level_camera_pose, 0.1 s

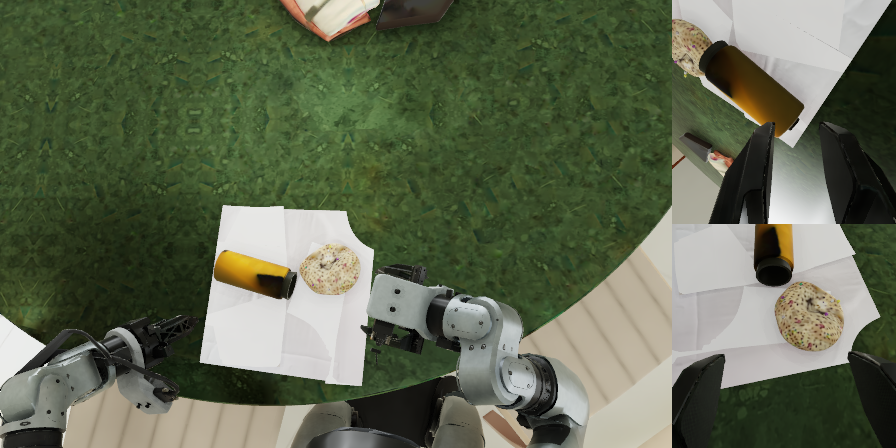R -20 726 55, -71 67 22, 29 0 96, 68. L -287 758 28, 44 81 38, -85 52 -12, 25. Camera 849, -10 97 21, 100 10 0
R495681264429567522529500596068 L428689257544581538415552488025

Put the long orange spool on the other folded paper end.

R496682264429567522530501595068 L428689257544581539415552488026
